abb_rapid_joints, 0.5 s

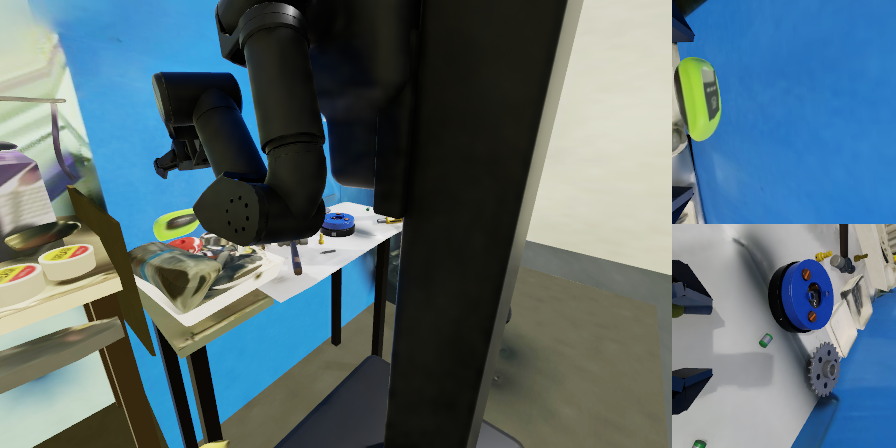R joints 47 -27 -32 -97 -5 -13 64, 182 -405 67, 48 59 -66, 78 -62 2, 55. L joints 21 12 10 -160 25 79 5, 360 218 250, 81 -14 -57, -16 -99 1, 107. Camera -402 537 393, 62 -70 -35, -75 -66 0
T_ROB_R: MoveAbsJ [46.6,-26.6,-31.9,-96.9,-5.3,-13.3,64.1], vmax, fine, tool0;
T_ROB_R: g_MoveTo 54.7;
T_ROB_L: MoveAbsJ [21.0,11.9,10.1,-160.3,24.7,79.2,4.8], vmax, fine, tool0;
T_ROB_L: g_MoveTo 106.6;

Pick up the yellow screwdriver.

T_ROB_R: MoveAbsJ [50.3,-25.0,-35.5,-95.1,-2.6,-18.4,68.5], vmax, fine, tool0;
T_ROB_R: g_MoveTo 56.1;
